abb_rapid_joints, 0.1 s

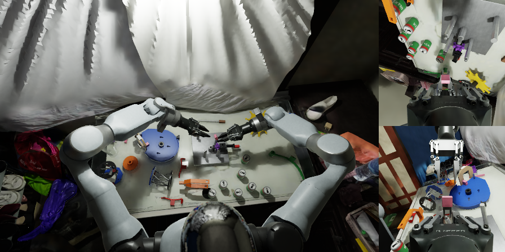R joints -151 -44 76 71 90 11 -73, 467 -134 191, -16 92 -37, 95 4 -32, 18. L joints 137 61 -73 -83 78 -8 -48, 481 -76 239, -16 -80 -58, 94 4 -33, 35. Camera 14 46 1230, 46 -3 -89, -8 -100 0
T_ROB_R: MoveAbsJ [-150.6,-44.0,76.4,70.6,90.1,11.5,-73.4], vmax, fine, tool0;
T_ROB_R: g_MoveTo 17.5;
T_ROB_L: MoveAbsJ [136.6,61.4,-73.1,-83.0,77.7,-7.8,-48.4], vmax, fine, tool0;
T_ROB_L: g_MoveTo 34.8;

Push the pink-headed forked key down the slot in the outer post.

T_ROB_R: MoveAbsJ [-150.6,-44.0,76.4,70.6,90.2,11.6,-73.5], vmax, fine, tool0;
T_ROB_R: g_MoveTo 0.0;
T_ROB_L: MoveAbsJ [136.7,61.7,-73.2,-83.0,77.7,-7.6,-48.3], vmax, fine, tool0;
T_ROB_L: g_MoveTo 35.2;
